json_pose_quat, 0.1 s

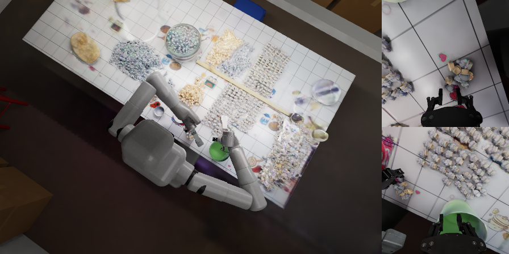R 262 -242 143, 1 9 -100, 47 -88 -7, 31. L 235 -42 28, 1 -3 -100, -90 43 -2, 31. Camera 110 -128 1303, 11 7 -99, 54 -84 0
{"right": {"position": [0.262, -0.242, 0.143], "rotation": [0.042, -0.969, -0.242, -0.014], "gripper": 0.031}, "left": {"position": [0.235, -0.042, 0.028], "rotation": [0.006, 0.536, -0.844, 0.016], "gripper": 0.031}}

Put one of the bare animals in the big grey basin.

{"right": {"gripper": 0.030}, "left": {"position": [0.234, -0.042, 0.021], "rotation": [0.008, 0.536, -0.844, 0.015], "gripper": 0.030}}
